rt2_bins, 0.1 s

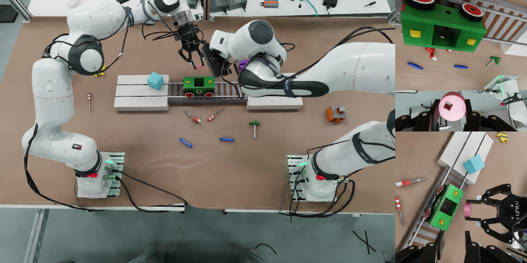R 365 -32 350, 36 32 -88, 78 42 47, 32. L 424 36 267, -70 -34 -63, 32 -94 15, 38. Camera -248 14 1157, 36 2 -93, 1 -100 -2

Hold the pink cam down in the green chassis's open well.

0 128 128 128 128 128 128 162 124 124 132 128 133 129 255
